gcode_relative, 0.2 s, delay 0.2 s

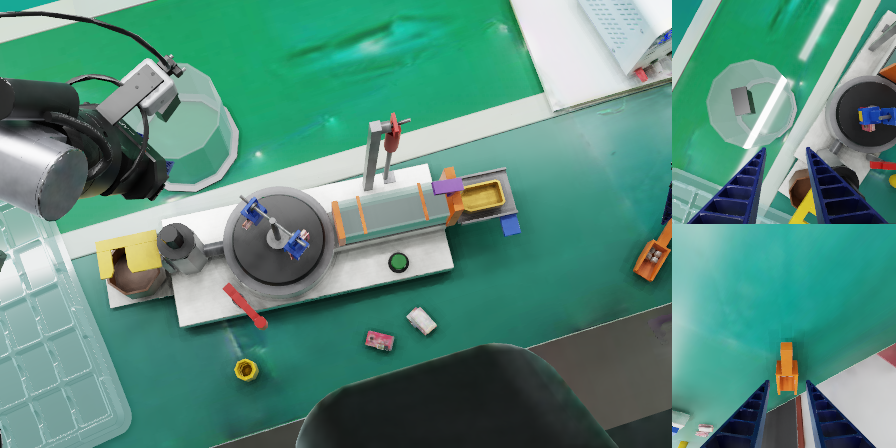R 239 -486 53, -21 25 -95, -78 -63 0, 38. L 487 135 198, 25 -37 -89, -87 -49 -4, 42. Camera 138 21 1119, 22 -7 -97, -29 -96 0

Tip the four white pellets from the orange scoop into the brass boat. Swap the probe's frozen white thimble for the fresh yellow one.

T1 G91 G1 X0.0 Y0.0 Z0.0 A0.0 B0.0 C0.0 S38.0
T2 G91 G1 X-29.7 Y4.6 Z0.2 A6.5 B4.0 C-4.1 S41.5
